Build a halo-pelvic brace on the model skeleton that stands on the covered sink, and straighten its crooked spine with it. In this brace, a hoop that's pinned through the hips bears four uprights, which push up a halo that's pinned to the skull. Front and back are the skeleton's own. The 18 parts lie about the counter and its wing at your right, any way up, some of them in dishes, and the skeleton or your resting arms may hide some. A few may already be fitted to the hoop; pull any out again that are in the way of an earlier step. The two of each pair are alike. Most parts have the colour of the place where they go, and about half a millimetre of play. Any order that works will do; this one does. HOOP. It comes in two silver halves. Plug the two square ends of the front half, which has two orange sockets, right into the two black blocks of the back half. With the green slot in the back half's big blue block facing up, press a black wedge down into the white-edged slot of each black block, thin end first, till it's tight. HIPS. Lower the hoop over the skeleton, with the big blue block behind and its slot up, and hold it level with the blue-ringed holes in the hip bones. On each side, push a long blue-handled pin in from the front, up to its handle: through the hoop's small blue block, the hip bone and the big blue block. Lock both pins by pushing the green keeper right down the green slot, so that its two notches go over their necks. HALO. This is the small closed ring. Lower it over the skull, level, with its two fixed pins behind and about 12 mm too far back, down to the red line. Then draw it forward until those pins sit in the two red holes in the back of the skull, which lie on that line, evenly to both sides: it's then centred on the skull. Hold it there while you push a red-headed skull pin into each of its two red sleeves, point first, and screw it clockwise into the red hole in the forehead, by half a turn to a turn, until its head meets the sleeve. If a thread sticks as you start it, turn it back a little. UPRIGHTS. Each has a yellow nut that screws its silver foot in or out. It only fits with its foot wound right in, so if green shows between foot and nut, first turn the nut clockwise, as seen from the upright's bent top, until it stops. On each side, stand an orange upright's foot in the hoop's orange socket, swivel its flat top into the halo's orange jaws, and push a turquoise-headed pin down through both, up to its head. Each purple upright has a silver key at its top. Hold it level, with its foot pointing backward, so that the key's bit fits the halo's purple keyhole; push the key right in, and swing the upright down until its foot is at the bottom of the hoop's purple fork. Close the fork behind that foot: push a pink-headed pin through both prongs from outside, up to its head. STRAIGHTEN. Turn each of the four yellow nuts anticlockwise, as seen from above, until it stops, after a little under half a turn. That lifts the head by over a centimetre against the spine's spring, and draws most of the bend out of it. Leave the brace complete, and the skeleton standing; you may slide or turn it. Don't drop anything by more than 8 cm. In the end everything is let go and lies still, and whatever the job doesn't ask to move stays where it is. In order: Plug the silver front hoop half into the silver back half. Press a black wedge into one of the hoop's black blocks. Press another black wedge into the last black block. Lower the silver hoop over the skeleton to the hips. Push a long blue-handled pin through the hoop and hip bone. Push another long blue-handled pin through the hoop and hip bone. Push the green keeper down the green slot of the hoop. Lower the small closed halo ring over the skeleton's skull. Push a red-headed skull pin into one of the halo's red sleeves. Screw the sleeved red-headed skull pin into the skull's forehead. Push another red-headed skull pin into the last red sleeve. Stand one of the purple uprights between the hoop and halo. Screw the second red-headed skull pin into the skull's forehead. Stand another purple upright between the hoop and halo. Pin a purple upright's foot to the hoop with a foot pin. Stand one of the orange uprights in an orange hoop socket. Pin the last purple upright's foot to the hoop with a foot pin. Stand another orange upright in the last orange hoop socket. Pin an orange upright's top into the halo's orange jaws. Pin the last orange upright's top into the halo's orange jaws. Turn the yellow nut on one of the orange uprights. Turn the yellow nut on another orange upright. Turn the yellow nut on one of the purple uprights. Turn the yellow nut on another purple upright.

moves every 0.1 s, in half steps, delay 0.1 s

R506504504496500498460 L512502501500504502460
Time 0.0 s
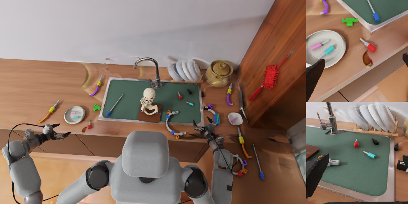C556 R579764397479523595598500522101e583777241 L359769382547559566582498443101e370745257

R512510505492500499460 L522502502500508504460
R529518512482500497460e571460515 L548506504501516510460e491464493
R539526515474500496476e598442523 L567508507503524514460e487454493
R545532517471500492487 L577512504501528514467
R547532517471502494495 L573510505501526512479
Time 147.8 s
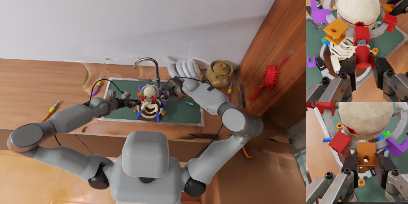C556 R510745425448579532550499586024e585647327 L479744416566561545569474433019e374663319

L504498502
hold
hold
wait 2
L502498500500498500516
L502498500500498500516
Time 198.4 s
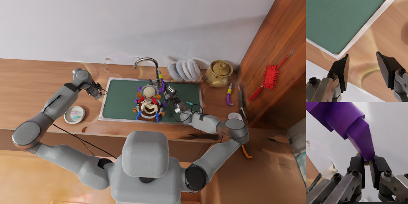C556 R517744459448472581569431521012e613716346 L407746437495590543420522444038e368675327

R502522494463500489490
R501522492463500491490
R503522490465500491490
R503520488465500491490
R503520486463500491490
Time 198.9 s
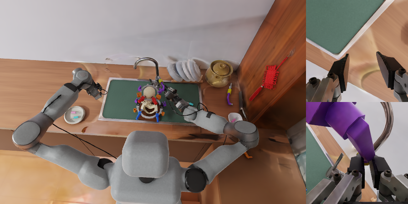C556 R518751458447506584563436544012e618706338 L407746437495590543420522444038e368675327

R503520486463500491490
R505518484463500491490
R505516484465500491490
R505516482465500491490
R505516482463500491490
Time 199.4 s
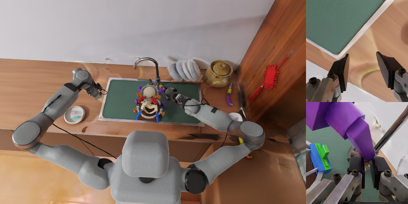C556 R519757453449538577558450564012e618697335 L407746437495590543420522444038e368675327

R505514482463500491490
R505512480463500493490
R506510479463500493490
R503504488480500495490
R503502492484500495490
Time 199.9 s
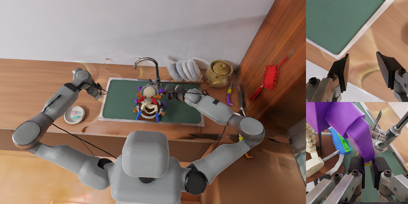C556 R520761448453564560556469577012e615689336 L407746437495590543420522444038e368675327

R505508484475500494490
R505504486475500494490
R503502488480500495490e469454512
R503504488480500495490e463448513
R505502488479498494490
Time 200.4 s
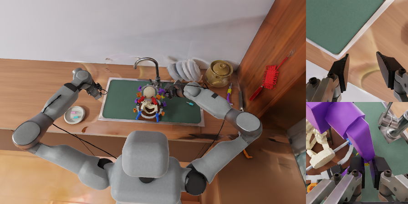C556 R521762444456577546554482582012e610683339 L407746437495590543420522444038e368675327

R505502490484500495490
R502500496492500499490
Re488480499
Re490482499
hold
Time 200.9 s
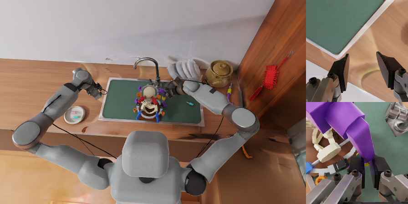C556 R521763443458582539553488584012e605677342 L407746437495590543420522444038e368675327

hold
hold
hold
hold
hold
hold
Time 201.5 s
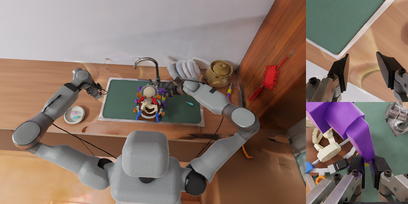C556 R521763443457582539553488584012e604676341 L407746437495590543420522444038e368675327

R500500498498500500490
R500502496494500500490
R502502494492500499490e472468506
R502502494490502497490e462458507
R506500496492500497490
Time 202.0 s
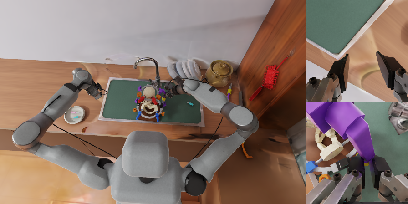C556 R521763442458583535554492584012e601673342 L407746437495590543420522444038e368675327

R504500494492500497490
R504502494490500497490e464468507
R502502494490500497490e456462507
R504500494492500497490
R504500494492500499490
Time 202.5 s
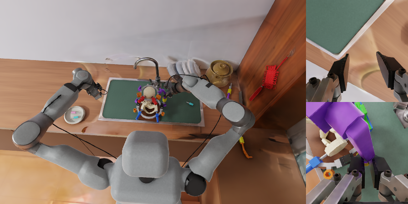C556 R522763440460587528554497584012e593666344 L407746437495590543420522444038e368675327

R502502496494500498490e474482504
Re478484504
hold
hold
hold
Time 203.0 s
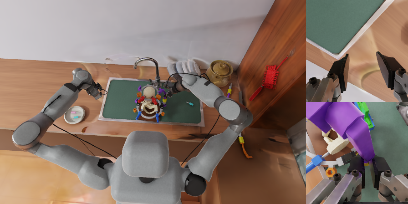C556 R522763440460588526553500584012e590663344 L407746437495590543420522444038e368675327

R500500500500500500514
R500500500500500500513
R500500500500500500511
hold
hold
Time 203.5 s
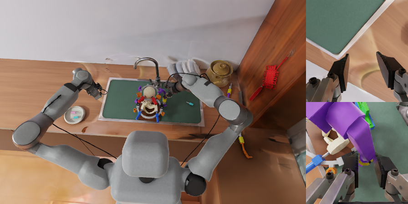C556 R522763440460588525553500585023e590663344 L407746437495590543420522444038e368675327

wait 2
R510494493
R519488489
R537482489500504500519e500476472
R549482488500506500519e499470466
R578498502504518500513
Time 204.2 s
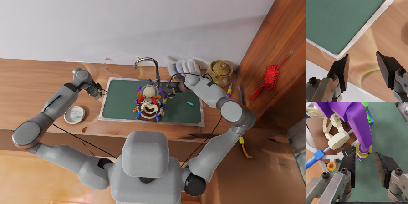C556 R527761437460588526554500584034e591661341 L407746437495590543420522444038e368675327

R597512515504528502500
R614526520504534502500
R618528525506536502500e530506474
R622530525504538502500e524506476
R624530527504538500500
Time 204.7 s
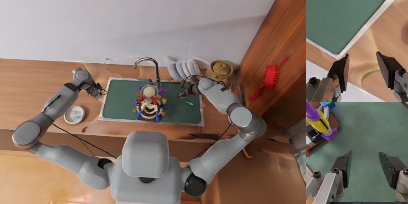C556 R553765442468586539575498566042e599662333 L407746437495590543420522444038e368675327

R624528529506538502500
R624528529506538502500
R626532529506538502500
R624530529506536502500
R624532527506536502500e516524503
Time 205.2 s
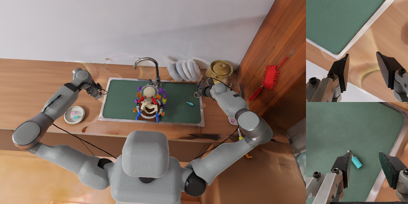C556 R584772450482583552592496538042e607668330 L407746437495590543420522444038e368675327

R626530529506538502500e513524509
R628532529504538500500
R628532529506538502500
R626530529506538502500
R628530529506538502500
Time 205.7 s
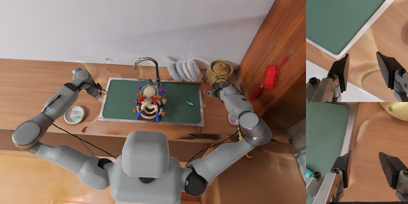C556 R615779457500580560600497505042e610675332 L407746437495590543420522444038e368675327

R627528533506538500500
R628530529506538500500
R622530529506536500500
R620528529506536500500
R595528531504526500500
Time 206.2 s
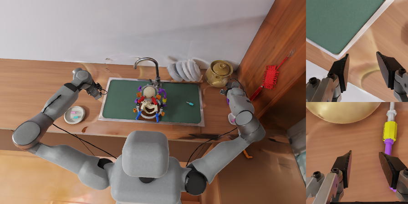C556 R645787465519577560596499472042e611686340 L407746437495590543420522444038e368675327

R574532531502518500500
R548528525502512500500
R531522518502508498500
R517514513
R509508509
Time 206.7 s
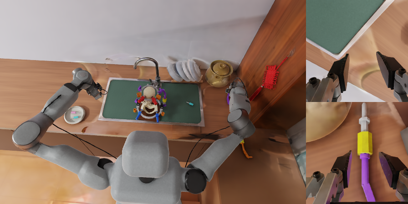C556 R659793471527576559592499460042e608697348 L407746437495590543420522444038e368675327

R504504504
hold
hold
hold
R503510508
R505518516
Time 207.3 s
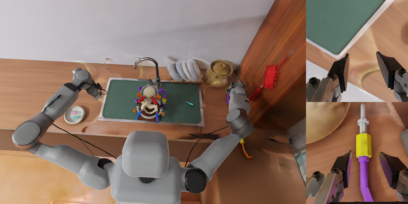C556 R660794472527576559591499460042e607699350 L407746437495590543420522444038e368675327

R510528521
R514534525500500502500
R516534525
R522528522
R515516517
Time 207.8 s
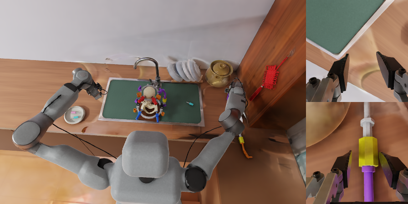C556 R662802477525577559592501460042e603710356 L407746437495590543420522444038e368675327

R511508509
R508502503500500500474
R502500502500500500474
R504500500500500500481
R502500500500500500490
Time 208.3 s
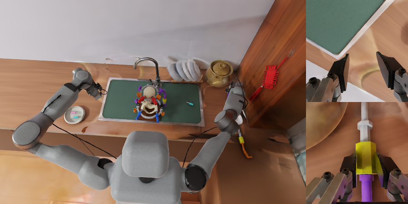C556 R663803479525577559592500460027e601717359 L407746437495590543420522444038e368675327

R502498500500500500490e508498493
R500498500500500500490
hold
hold
hold
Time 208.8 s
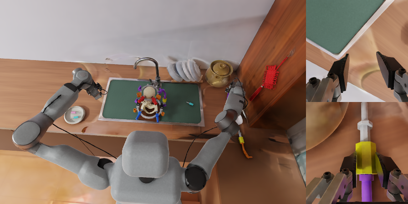C556 R663803479525577559592501460027e601717358 L407746437495590543420522444038e368675327

hold
R502496498 L510494497502500498490
R502492496 L520488493504500494490
R499480492 L545470485505502486492
R497468490 L564456477508502479500
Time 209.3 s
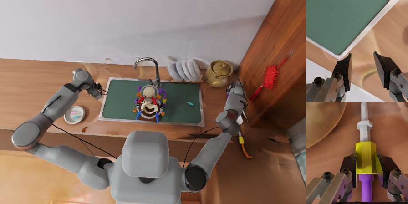C556 R663803478525577559592500460027e602715357 L410745436498590543421525445030e367676325

R494456478 L586440472512504475500
R488448469 L600434465514506469500
R477446456502500502490 L600436467514506469500e476538476
R464448449 L596442467514506471500e477542484
R442454444504498506490 L594454469512506473500
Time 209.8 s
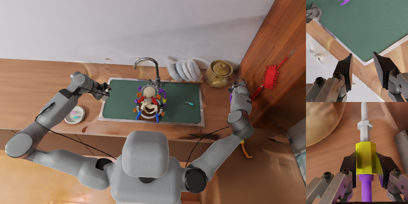C556 R663791470527576559591500459027e610699346 L432731429521583552428549451029e363681319

R428458445507496508490 L592464471512506473500
R410460443507496510490 L596468473512506471500
R399458441509496509490 L602470470512506469500
R383450442511496511490 L616476469513506465500e487544509
R375446441511496513490 L624484469515506463500e489548517
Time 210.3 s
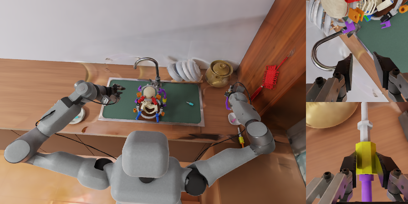C556 R646781454523574563591508459027e621687323 L458721422544567559443572461029e360687318

R368440448513496513490 L632494466515508463500
R366438452513496513490e531532409 L634498466513510463500
R369440458513496513490e526542424 L630506468513508463500
R371436463515494513490 L624512471511508465500e516512559
R377436469513496511490 L620520469510508467500e524516576
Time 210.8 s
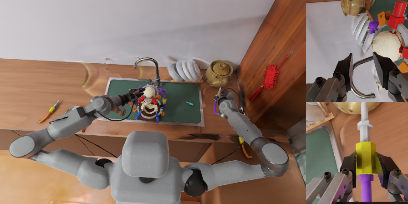C556 R617768440515570570589521460027e628691302 L491716417567537565472593476029e361692325

R384440471513496511490 L616518473510508467500
R386440478513496511490 L614524473510508469500
R388442480513498511490 L611526478510508471500
R389440490513498509490 L609532480510508471500e575552625
R387442494513496509490 L609536486510506469500e588580628
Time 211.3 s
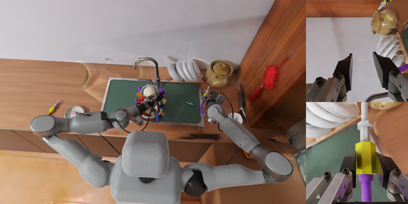C556 R589755434508564577586534463027e629693297 L520718412577506563500599490029e373695349

R406450501511496507490e490474529 L598540493506506471500
R420462502508496505490 L588542493506506475500
R456478503 L575546505506502477500
R482492501 L573556507505502480500
L567578517505502482500
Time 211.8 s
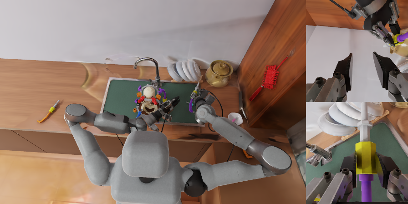C556 R572746434503559581585541467027e627687302 L543725409579481559524597498029e395714373

R498494502e504514504 L564596523505502482500e580622526
R498494502e506518502 L550600528503500488500e565612511
R498496502 L538590529501498490500
L524560522501498492500
L515546517
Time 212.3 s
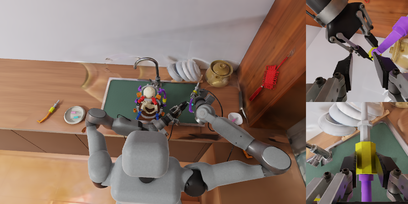C556 R571746434503559581585541467027e627689302 L556744413576468556538593502029e412737379

L509526511502500498500
L506516506
L502514504
Re504514502 L500506502
Re504512502
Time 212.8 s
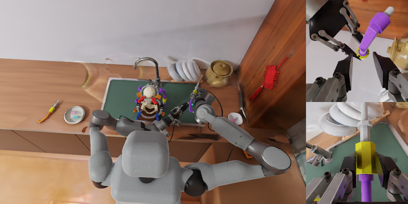C556 R571745434503558581585541468027e627689302 L558749415576466556539592503029e416741379

hold
hold
hold
hold
L507500508
L515498513
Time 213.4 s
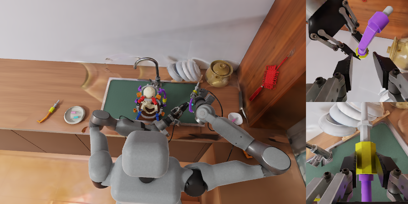C556 R571745434503558581585541468027e628691302 L559749415576466556539592503029e417741379

L528492522498498500500
L534484530
L532480528
L528480528
L519486519e512508499
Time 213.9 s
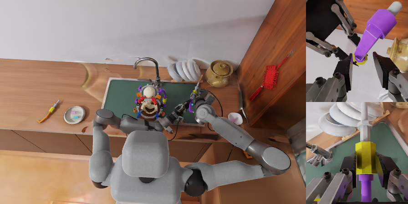C556 R571745434503558581585541468027e628691302 L565747420576467557539592502029e422741381

L511488513e504512498
L503496508500500500477
L500498504500500500477
L500498502500500500486
L500500502500500500493
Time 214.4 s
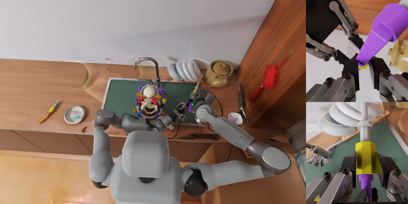C556 R571746434503558581585541467027e628691302 L568746422576467556539592502013e423742381

L500500502500500500493
L500500502500500500493
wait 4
R500500500500500500514
R500500500500500500513
R500500498500500500510
hold
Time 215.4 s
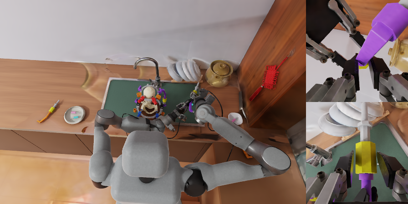C556 R571746434503558581585541467037e628691302 L568746423576467556539592502013e424742381

hold
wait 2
R499492490
R501486480
R505478466498502500493
R513474457496504500493
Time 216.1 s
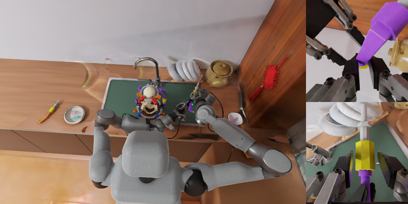C556 R572744431504559581585541467038e629693300 L568746422576467556539592502013e424742381

R535478457494506498494
R553486460492510497500
R583508462486516495500
R604526464481520493500
R614544467481522493500 Le496512494
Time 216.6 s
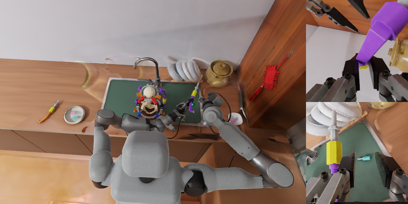C556 R586743420514566574583534455031e631704291 L568746422576467556539592502012e423743381

R612554468481522491500 Le496514494
R598558469483520493500
R586554472486516495500e501542486
R576556474486514495500
R574554476486514495500
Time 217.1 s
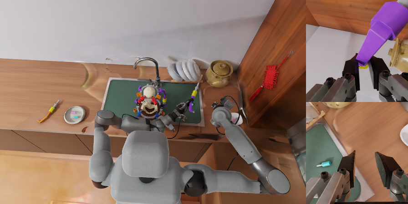C556 R612755412530574560576520438031e632715286 L568746422576466556539592502012e423744380

R574558476486514495500
R576566474486516497500
R572570473488514497500 L479474490498500498490
R568570475488514495500 L458450481496500496490
R570584475486514495500 L438418469494502494490e422482482
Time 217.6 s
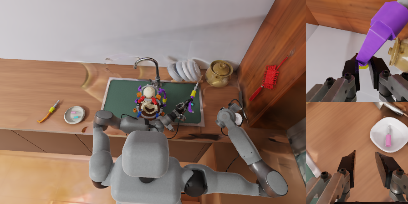C556 R630770407540578548568510427031e632719284 L565744422575467557539592501012e419743379

R578592474486514495500 L429402461494504494490e410478475
R569590485488512497500 L425402463495504492490
R554576498492508499500 L429414467495504492490
R536546501496504498500 L428428475493504492490
R522530496 L424436482493504492490
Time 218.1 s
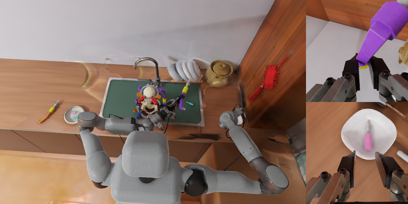C556 R645789404546581538562502421031e632715286 L547724415575467558543590495012e399737372

R508512499 L407440491493504492490e405488437
R504504500 L392440498491504493490e395490415
L378452511489504491490
L379460515489504489490
L376478529489502491490
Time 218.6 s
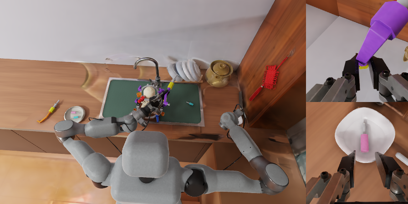C556 R647791404546581537561501421031e632714287 L521711415575467557549586485012e375732354

L378486535489504491490e432488395
L377502549489502493490e447496404
L376514559489500491490
L385532569489500493490
L391546574490500495490
